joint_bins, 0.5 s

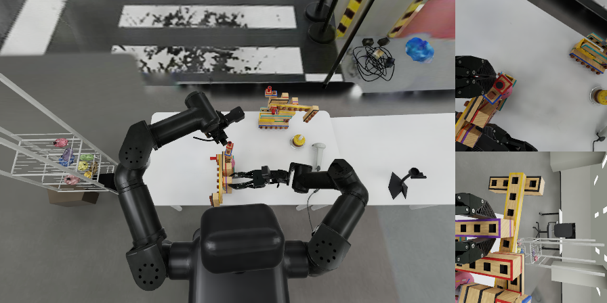R joints -82 -43 140 -93 -59 -43 17, 327 10 222, 0 97 -25, 100 0 -1, 31. L joints -115 20 -108 -84 102 69 -6, 490 36 341, 11 -19 -97, -88 -47 -1, 0. Camera 47 22 1337, 37 0 -93, -2 -100 -1

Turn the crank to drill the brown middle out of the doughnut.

128 128 128 128 128 128 128 0 131 108 129 147 134 128 130 0
